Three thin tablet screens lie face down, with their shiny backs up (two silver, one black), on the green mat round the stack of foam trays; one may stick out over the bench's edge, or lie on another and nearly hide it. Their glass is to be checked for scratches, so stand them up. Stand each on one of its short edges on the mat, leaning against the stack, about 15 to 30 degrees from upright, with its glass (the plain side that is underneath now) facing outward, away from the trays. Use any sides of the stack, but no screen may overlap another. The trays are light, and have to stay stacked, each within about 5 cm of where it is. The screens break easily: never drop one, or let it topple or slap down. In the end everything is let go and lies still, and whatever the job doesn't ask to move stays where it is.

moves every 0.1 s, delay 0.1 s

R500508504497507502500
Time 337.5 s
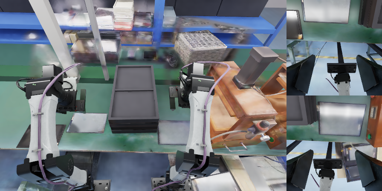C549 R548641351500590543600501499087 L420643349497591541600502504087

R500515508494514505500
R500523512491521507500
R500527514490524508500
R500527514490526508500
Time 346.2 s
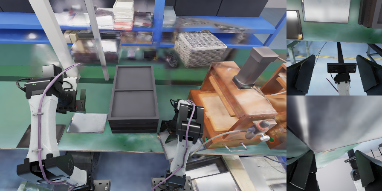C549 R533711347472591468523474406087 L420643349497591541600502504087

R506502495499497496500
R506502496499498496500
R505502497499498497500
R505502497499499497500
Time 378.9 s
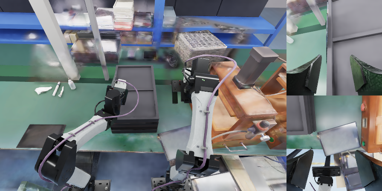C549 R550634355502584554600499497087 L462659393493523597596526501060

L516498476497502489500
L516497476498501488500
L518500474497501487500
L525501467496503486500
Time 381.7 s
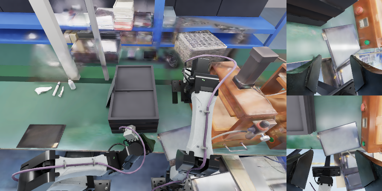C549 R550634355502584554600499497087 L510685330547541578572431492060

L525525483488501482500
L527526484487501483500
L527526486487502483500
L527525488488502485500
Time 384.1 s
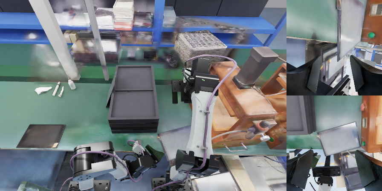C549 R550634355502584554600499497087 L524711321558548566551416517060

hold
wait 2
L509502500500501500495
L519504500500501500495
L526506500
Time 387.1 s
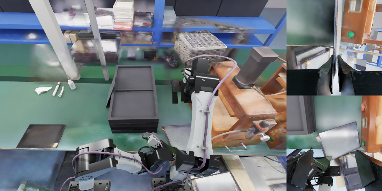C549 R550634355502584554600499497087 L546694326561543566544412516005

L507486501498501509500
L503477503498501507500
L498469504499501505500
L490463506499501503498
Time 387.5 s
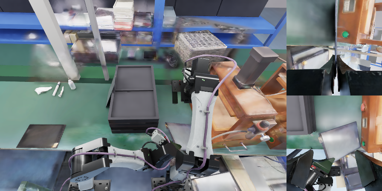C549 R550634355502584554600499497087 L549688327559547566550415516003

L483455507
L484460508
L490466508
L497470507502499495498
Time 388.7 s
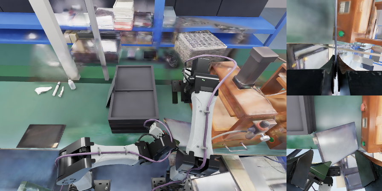C549 R550634355502584554600499497087 L545678328558551563554417517003

L502495502501499497498
L502496502
L502497502
L501498501
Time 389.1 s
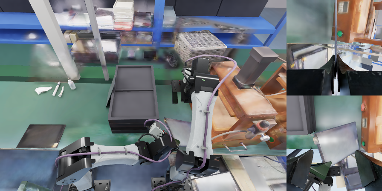C549 R550634355502584554600499497087 L545677328559550563552417517003

hold
hold
L499502501
L499502501
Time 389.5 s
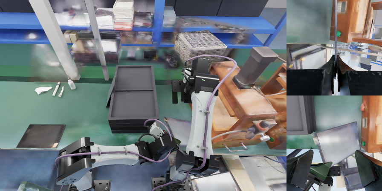C549 R550634355502584554600499497087 L546676328560549564551416516003

L499502501
L499502500
L499502500
L499502500
L499502500
L499502500
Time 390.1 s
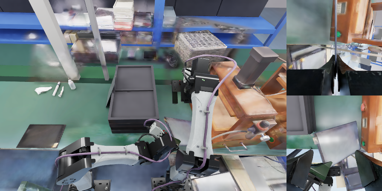C549 R550634355502584554600499497087 L546676328559549564551416517003

L499502499
L493490507504498501498
L486478513508497501498
L478466520512495501498
L472458526514493502498
L466458529515492504498
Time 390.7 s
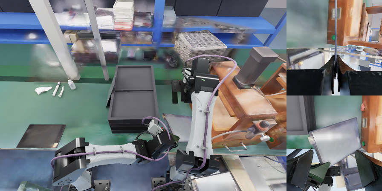C549 R550634355502584554600499497087 L543669332558543569549414513003

L463463529515492506498
L457465531514492509498
L452466531514491510498
L453474528512492511498
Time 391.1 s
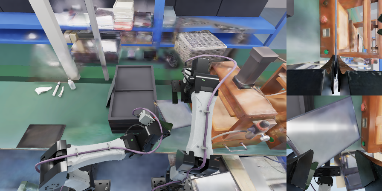C549 R550634355502584554600499497087 L532653342551531580547412504003

L457481524509494512498
L463489520506496513498
L476500512503499513498
L477499510502500512498
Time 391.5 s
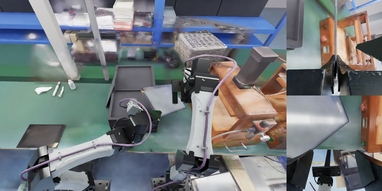C549 R550634355502584554600499497087 L518643351541524588550414500003

L475494510502501511498
L469486513503501511498
L478486508503502508498
L475477507504503509498
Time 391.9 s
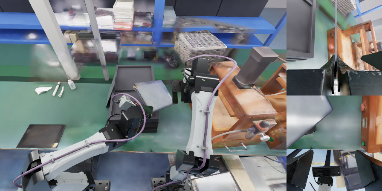C549 R550634355502584554600499497087 L507640357533524591557418501003

L470469508504504511498
L459461509504503513498
L452454507505502514498
L453455498505503516498
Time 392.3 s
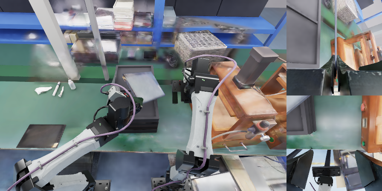C549 R550634355502584554600499497087 L494629362527521594562422500003

L456461493503504519498
L456469488501504522498
L455474486499503524498
L459484484497502525498
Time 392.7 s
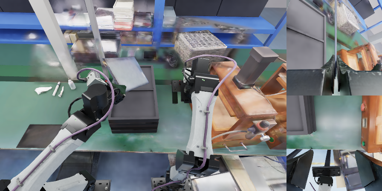C549 R550634355502584554600499497087 L475611363518516597571430498003

L465491484495502524498
L471497485494502523498
L471502486491502524498
L468504486490500525498
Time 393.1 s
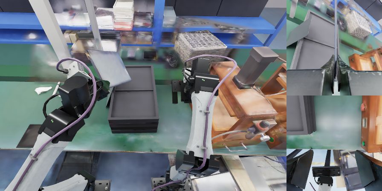C549 R550634355502584554600499497087 L460603360507518598583444504003

L477506489490501521498
L478512491488501522498
L476518493485500523498
L472524495481498525498
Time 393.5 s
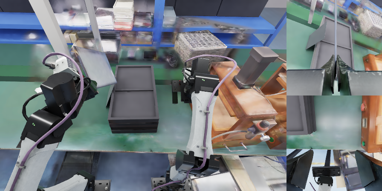C549 R550634355502584554600499497087 L449599355498522598591460511003

L473527496479498525498
L479534498476500524498
L480539499473500524498
L484546501471501522498
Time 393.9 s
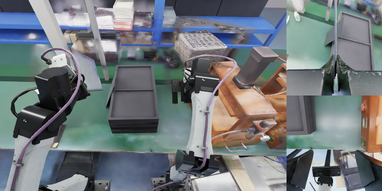C549 R550634355502584554600499497087 L440602354487534593596480521003

L487549502470501521498
L492553503469502519498
L496555504468502517498
L502556506468503515498
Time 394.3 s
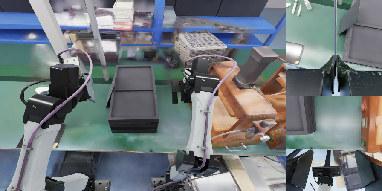C549 R550634355502584554600499497087 L437613355479551583597502523003

L507557506468504514498
L506544502475504511498
L510542501476505510498
L512542501476505510498
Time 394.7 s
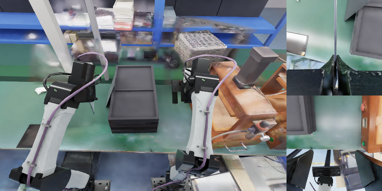C549 R550634355502584554600499497087 L438626360475567570597515521003

L510537500479504509498
L512540501478504509498
L511538498479504509498
L512537497479503509498
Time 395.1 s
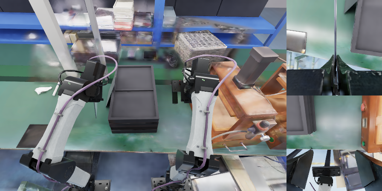C549 R550634355502584554600499497087 L443634363474574562596522515003

L508531495482503508498
L505528493483502507498
L503524492484502507498
L504524492484502507498
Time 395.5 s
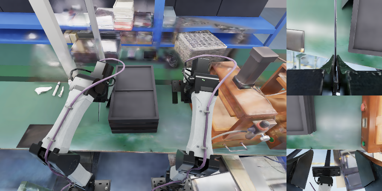C549 R550634355502584554600499497087 L446640365473578557596525511003

L505525491484502507498
L504525490484502507498
L503524489485502507498
L502523489485502507498
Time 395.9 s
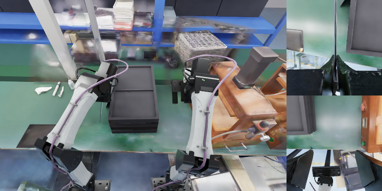C549 R550634355502584554600499497087 L449643367473579554596526509003

L502523489485502507498
L501522488485502507498
L499519487486501507498
L498517486487501507498
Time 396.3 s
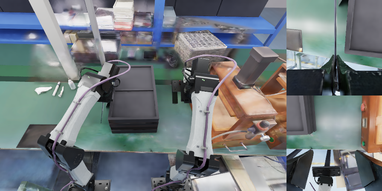C549 R550634355502584554600499497087 L450645368473580553596527508003

L497516486487501507498
L497516486487502507498
L497516486487502507498
L496515486488502507498
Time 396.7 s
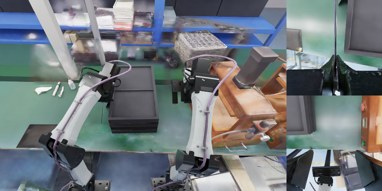C549 R550634355502584554600499497087 L450646368472581551596528508003

L495511486490501506498
L494506487492501504498
L494503490495500503498
L496501494497500502498
